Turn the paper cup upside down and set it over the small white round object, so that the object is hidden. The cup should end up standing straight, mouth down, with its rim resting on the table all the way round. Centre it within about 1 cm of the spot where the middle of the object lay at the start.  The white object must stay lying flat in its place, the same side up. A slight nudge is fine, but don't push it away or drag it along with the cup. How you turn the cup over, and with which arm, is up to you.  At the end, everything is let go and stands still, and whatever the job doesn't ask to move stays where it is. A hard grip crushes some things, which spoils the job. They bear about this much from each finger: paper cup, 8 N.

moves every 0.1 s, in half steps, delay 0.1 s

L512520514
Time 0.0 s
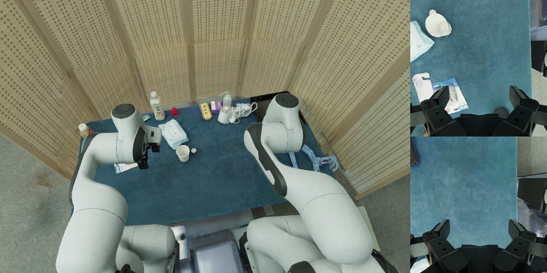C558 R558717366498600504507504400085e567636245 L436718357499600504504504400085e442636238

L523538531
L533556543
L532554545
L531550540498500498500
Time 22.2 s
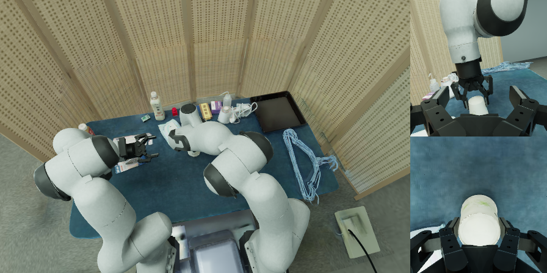C558 R479781406501600500522500402058e522651320 L439744388597500524523519405085e410646316

R500482500500500500525
R500464500500500500516
R502438498500500500507
R505428497
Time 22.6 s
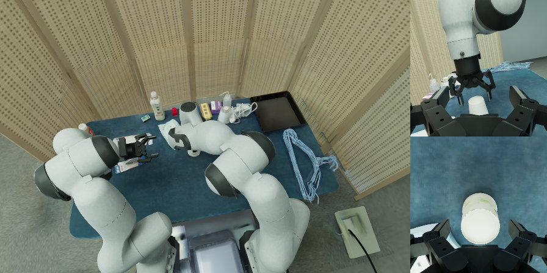C558 R479777406500600500522500402085e523649319 L439744388597500524523519405085e410646316

R505440497
R503454496
R502480498
R502494498
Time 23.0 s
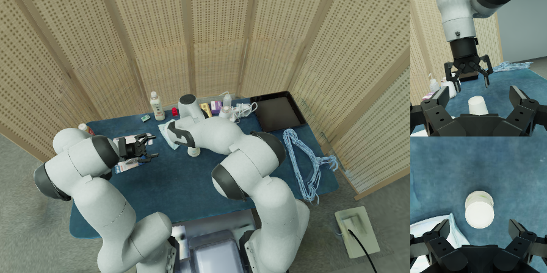C558 R479766406500600500522500402085e528644315 L439744388597500524523519405085e410646316

hold
hold
hold
hold
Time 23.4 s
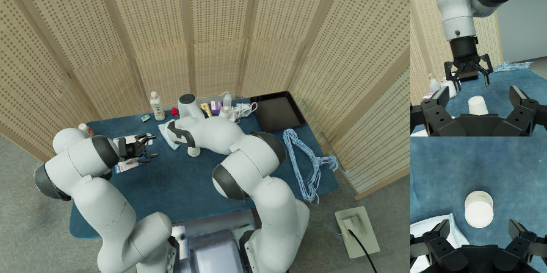C558 R479765406501600500522500402085e528644315 L439744388597500524523519405085e410646316

hold
hold
hold
hold
hold
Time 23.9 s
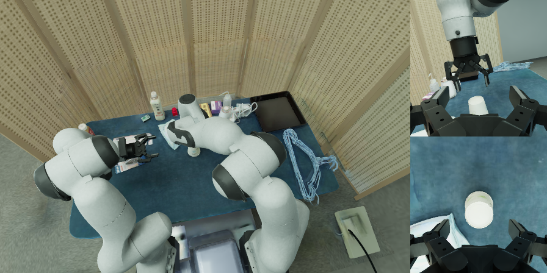C558 R479765406501600500522500402085e528644315 L439744388597500524523519405085e410646316

hold
hold
hold
hold
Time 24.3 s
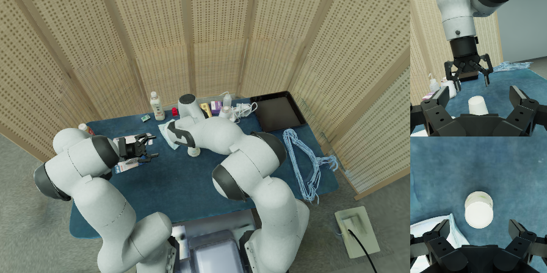C558 R479765406501600500522500402085e528644315 L439744388597500524523519405085e410646316

hold
hold
hold
hold
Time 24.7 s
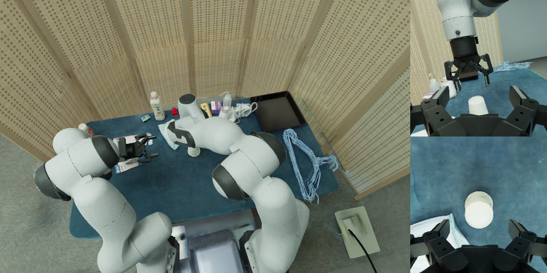C558 R479765406501600500522500402085e528644315 L439744388597500524523519405085e410646316

done
